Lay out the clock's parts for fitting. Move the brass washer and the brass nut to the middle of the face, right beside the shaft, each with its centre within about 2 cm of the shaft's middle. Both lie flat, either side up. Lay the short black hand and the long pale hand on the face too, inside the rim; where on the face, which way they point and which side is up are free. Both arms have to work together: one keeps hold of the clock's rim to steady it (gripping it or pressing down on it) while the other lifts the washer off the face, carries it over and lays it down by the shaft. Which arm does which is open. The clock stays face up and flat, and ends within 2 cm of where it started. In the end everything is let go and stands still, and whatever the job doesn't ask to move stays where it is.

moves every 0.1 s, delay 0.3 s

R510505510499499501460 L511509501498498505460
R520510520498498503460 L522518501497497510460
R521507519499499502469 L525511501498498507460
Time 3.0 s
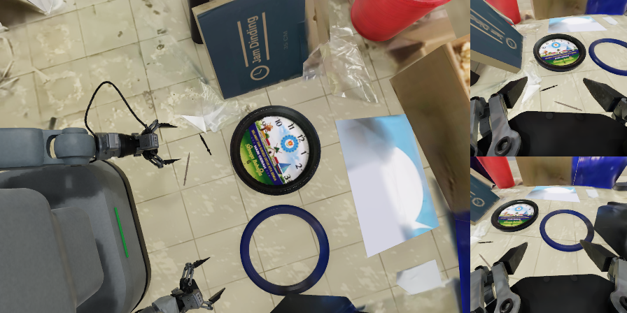C585 R486729182570561537547499412102e360650112 L455729281578561511515498401102e313650265

R521507519499499501488 L525511501497497507460e529529514
R522512522498498503500e532527505 L525517501497496509464e536532517
R527511526499498503500e538529506 L530516500497498509477
R519506518 L521511499498499506490
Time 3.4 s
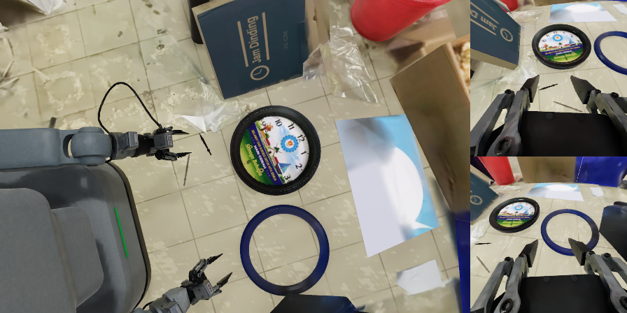C585 R493732188568564537549499413063e367659114 L461735282570571511519497402055e321660265

R518507517499498501500 L521511502498498506500e538507571
R520512521497498503500 L522518501497497510500e554502592
R527511526498498503500 L528520504499498512500e568504578
R518507518e532514503 L522513502500500508500
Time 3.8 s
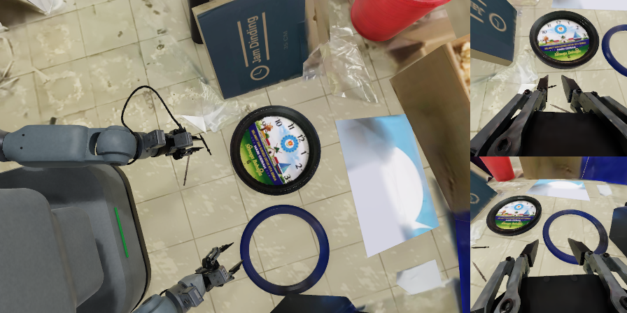C585 R501737196564568537551499414061e380669118 L471741281560580510526493404025e338670278

R518507517499499502500e534511500 L522512502500500507500
R521512520497498503500 L522519500497497510500e554501528
R527511526498497502500 L529518505498497510500
R518508518 L521511506500499506500
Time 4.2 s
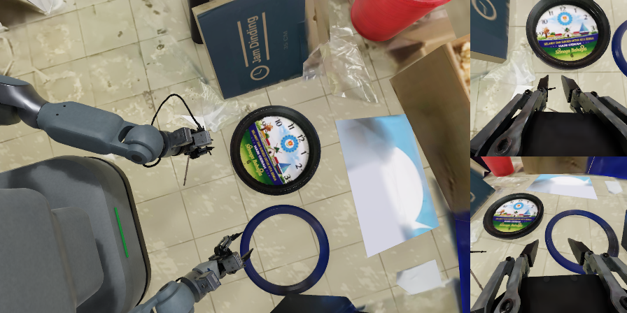C585 R509740203561570536552499415061e390676122 L478747282549587509529494404025e356672299

R517508517499499502500e532507506 L519513504499498507500e541496513
R520512522498498504500e550504499 L521519502497497511500e553493514
R527511524497497503500 L529518508499497510500
R519508514497498501500 L520512507500498506500
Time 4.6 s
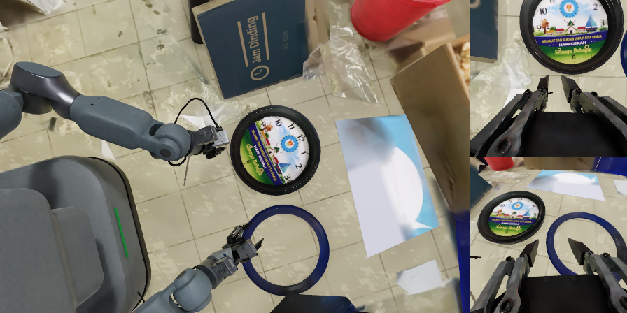C585 R517744211558573536554499416061e403680126 L487753282537593507533494406025e375672306

R518509515497498501500 L518514503499498508500e541490506
R520513520497498503500e550495504 L521518503497497511500e555484506
R528511522497497503500e555494509 L530516508498496510500
R521507513497498501500 L520512509500497507500
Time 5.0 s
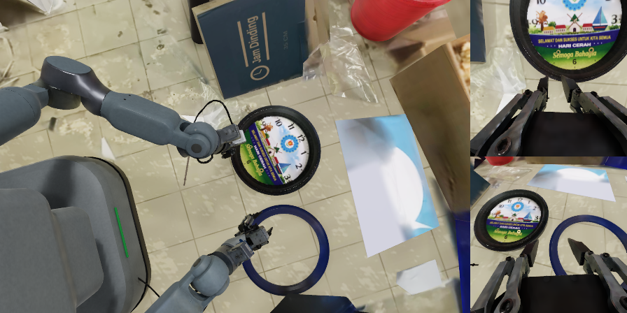C585 R525747220554576536556499417061e421681127 L495760282525597504537495407025e394670309

R519509514497499501500 L519513507500498508500e546479499
R519513522498498503500e537494518 L522516504498497510500e562468496
R526511525498498503500e543491522 L531514510499497510500
R521507513497499501500 L521509514501498507500
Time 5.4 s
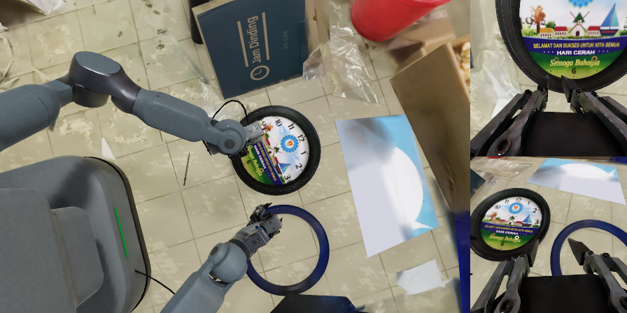C585 R534752227550579535558499419061e439679132 L504767281509600500542496410025e417662308

R518508515498498502500 L508504517503499503500
R520513519498498503500 L499503510
R526512523497498503500e540484529 L498501503e508489503
R518509515498499502500e534483516 Le509487504
